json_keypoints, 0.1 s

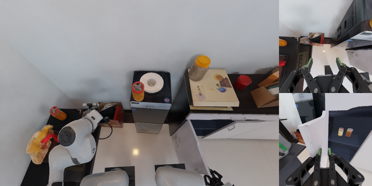R 37 -480 198, 92 32 -23, 34 -94 1, 24. L 348 251 547, 50 -3 -87, -1 -100 3, 86. Camera 75 -20 1305, 51 1 -86, -4 -100 -4
{"right": {"points": [-72.9, -518.6, 225.6, 30.0, -459.1, 198.2, 44.7, -500.6, 198.8]}, "left": {"points": [288.6, 254.1, 650.8, 347.7, 198.3, 548.0, 348.3, 303.8, 545.3]}}

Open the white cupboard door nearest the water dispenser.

{"right": {"points": [-74.8, -493.6, 228.7, 22.9, -427.4, 197.9, 40.4, -467.8, 197.9]}}
